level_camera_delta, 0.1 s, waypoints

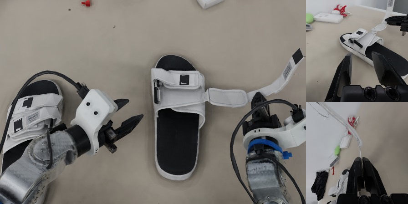R 199 594 305, 13 27 95, 49 82 -30, 2. L -38 569 268, 72 34 61, 65 -1 -76, 34. Camera 661, 0 89 45, 100 0 0

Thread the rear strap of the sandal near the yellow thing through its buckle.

R492480508500489472498 L500500500501500500501
